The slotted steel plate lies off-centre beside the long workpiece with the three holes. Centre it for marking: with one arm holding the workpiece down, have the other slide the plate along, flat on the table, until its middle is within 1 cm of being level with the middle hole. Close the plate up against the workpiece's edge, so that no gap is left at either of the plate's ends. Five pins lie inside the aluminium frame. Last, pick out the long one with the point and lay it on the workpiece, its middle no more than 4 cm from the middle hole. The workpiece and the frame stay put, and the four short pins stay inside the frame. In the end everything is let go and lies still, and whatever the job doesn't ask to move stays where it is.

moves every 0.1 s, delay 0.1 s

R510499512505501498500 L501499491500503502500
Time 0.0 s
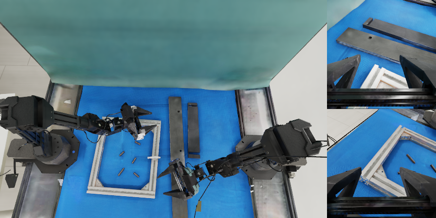C567 R500714254411532468461480590060 L491714326589532532536492407061

R519498523510502495500 L503497483500505504500
R520494528511503495500 L504494480500506505500
R521491532511504496493 L506490476500508504492
R523493533512503496493 L507488475500508504492
R524493535513503496495 L509485474500508504500
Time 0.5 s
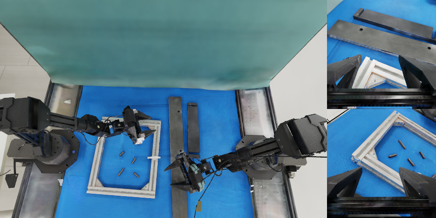C567 R510714264413544477461468586055 L491716318588542524529494404054

R524495537514503495495 L510484472500509504495
R524497537515503494495 L510484471500509504500
R521498534514503495500 L510484474500508503500
R519499534514502494500 L511484471500509504495
R519499536514502493500 L512483468499509504500
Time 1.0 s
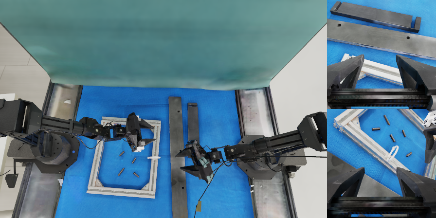C567 R520712279417555491460451577050 L493714307585551513518495402047

R515500532512502494500 L510484472499508503500
R514501533514501493494 L511484469499509504495
R515503536516500491494 L513484467499509505500
R512503529512501493500 L512484472499507503500
R510503531512500492500 L514485470499508504495
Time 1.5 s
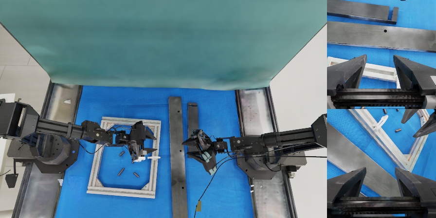C567 R526713292423564504454441566045 L495713295580560502507494400041

R511504535514499489500 L515486468499508505500
R507502528510500492500 L513487476499506504500
R504500530510499491494 L514492473500507506495
R503501534512496489494 L517495470500507508500
R505503542512496485493 L519497466500508510493
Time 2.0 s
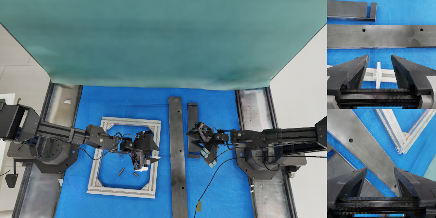C567 R532716305434573515442437551041 L499711283573568493498493400034

R505504544510497484500 L520498464501508511495
R506505543509496483495 L522499467501507511493
R505505542509494483500 L523501469501507511495
R502502529505496489500 L516498479501505507500
R502503529504495488500 L518499479501504506495
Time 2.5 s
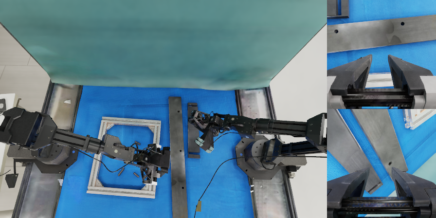C567 R536719322453585523423447535034 L505715270557581487488493401024

R503505534503493486500 L522500475502505507495
R502503528502495489500 L519498478502504505500
R502504531501495489494 L518501478502504506495
R502508533500492486494 L520504478502505508495
R502506529500494489500 L517502484502503506500
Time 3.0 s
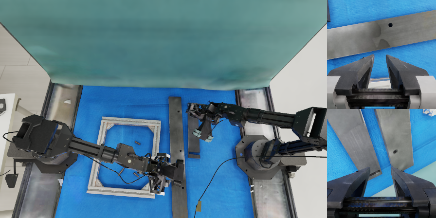C567 R538722334468592523410463523031 L511720261544589487483494402016

R502507531498494489500 L515503484502504506495
R501510534497492487500 L517505483503505506500
R501508530497494489500 L515503486503504505500
R501509531495494490493 L513504488503504505500
R499510530494492491493 L513505489503504505500
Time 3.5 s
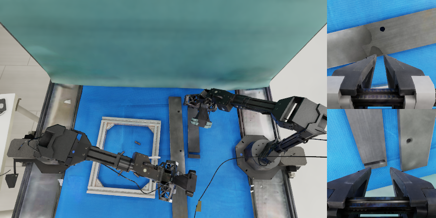C567 R540727347484597517403482513028 L516727256531595489479496402010

R501512530494493491500 L513506490503504505500
R500506521496497495500 L510499492502503502500
R499504517497497496500 L509495493501503500500
R498504516497497497500 L509494494501503500500
R498504516497497497500 L509494494
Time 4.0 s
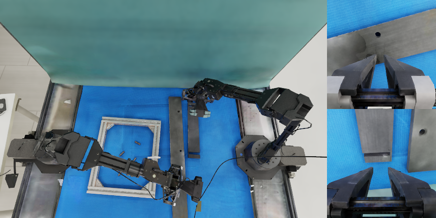C567 R541732356494599508400493505023 L518734254522597492476498403010

R499503515497498497500 L508494494501502499500
R498501512498498498500 L508492495500502499500
R498500510498498498500 L508491495500502499500
R498500510 L507491495500502499500
R499500511498499499500 L508490495
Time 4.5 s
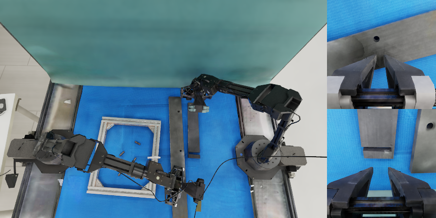C567 R541735360498600504400498501023 L519737253518598494474498403010

R499500511498498499500 L507490494500502498500
R499497509 L507489495
R498496506 L507487496500502497500
R498495504 L506485495500501497500
R498495504 L506485495500501497500
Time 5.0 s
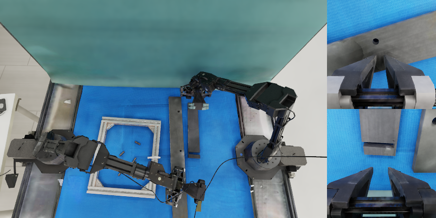C567 R541736363500600502400500499023 L519738253516599494473499404010

R498495504 L506486496499501497500
R498495503 L507486496499501497500
R498496503 L505488497
R499497502 L504490498
R500497501 L502492498
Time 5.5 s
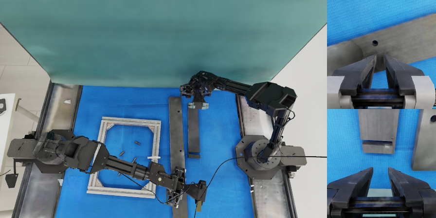C567 R541736363500600502400500499023 L520737252517598494472499404010

L502493499
L501494499
L501494499
L501495499
L501497500
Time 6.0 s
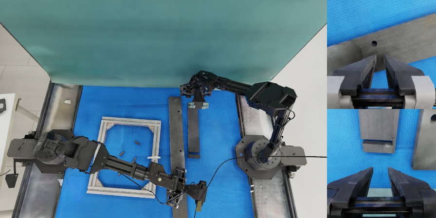C567 R541736363500600502400500499023 L521735252518598493472499404010

R499498501
R500499500
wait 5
R500504500 L500504500
R500509499499500500500 L500510500
R501513498497500499500 L499515500
R503518497496499499500 L497520501
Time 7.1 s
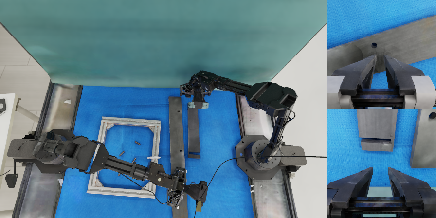C567 R541736364499600502400499499023 L522735251520598493472499404010

R505520496495499498500 L495520501
R504519496496500499500 L494519502501500503500
R505516491495500498500 L493519502501500504500
R504512487495500498500 L492519502501500504500
R505510478496500498500 L492519502501500504500
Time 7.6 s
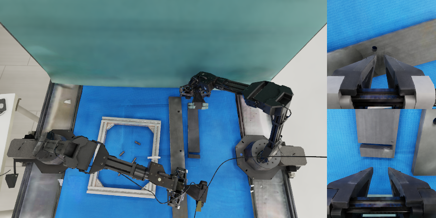C567 R541739363498600499400498498023 L523735251522597492472499404010

R506510471497500498500 L493518502501500504500
R504507464 L494515501501500503500
R502505458498498498500 L496510501
R500506452497497498500 L497506501
R500507450496497498500 L497506501
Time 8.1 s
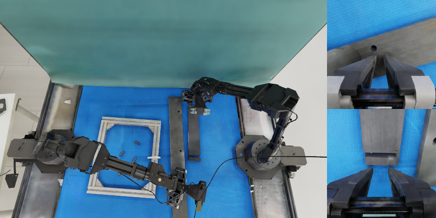C567 R542740354498600499400498500023 L522738251520598493472499404010

R501508461496498497500 L497506501
R502509465497498497500 L497506501
R504509467497499497500 L497506501
R503508467497498498500 L497506501
R503509471497498497500 L497506501
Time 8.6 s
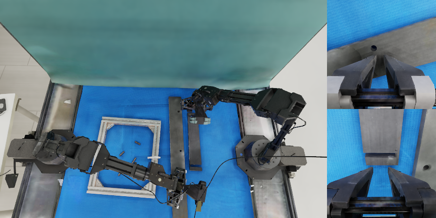C567 R542740345497600498400497500023 L522738251520598493472499404010

R504509473497498497500 L497506501
R504509474497498497500 L497506501
R504509474497498497500 L497506501
R504509475497499496500 L497506501
R504510476496499496500 L497506501
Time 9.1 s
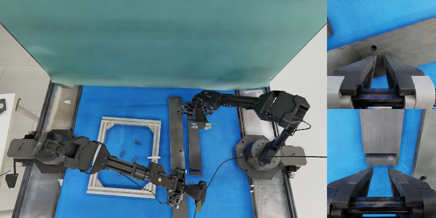C567 R541739339497600499400497499023 L522738251520598493472499404010

R504510476496499497500 L497506501
R505509476497499497500 L497506501
R505509479497499497500 L497506501
R504509482497499496500 L497506501
R504509484497499496500 L497506501
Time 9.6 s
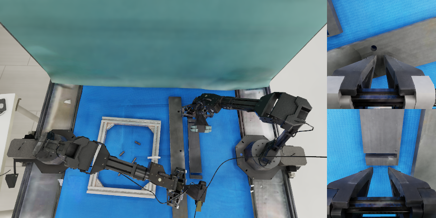C567 R541739336496600498400496499023 L522738251520598493472499404010

R505510485497499496500 L497506501
R505510485496499496500 L497506501
R505510485496499496500 L497506501
R505510485496499497500 L497506501
R504509486497499497500 L497506501
R504511493497499496500 L497508501
R504512500497499496500 L497510501
